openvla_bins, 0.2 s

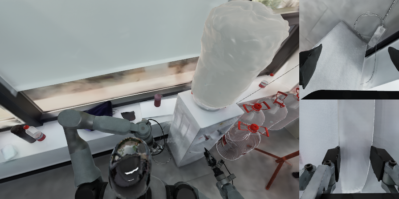R 434 397 1078, -32 -72 61, 0 64 77, 36. L 38 348 957, 28 61 74, -82 -24 51, 92. Camera 1529, 0 -64 -77

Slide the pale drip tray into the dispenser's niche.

128 128 128 128 128 128 0 128 128 128 128 128 128 254
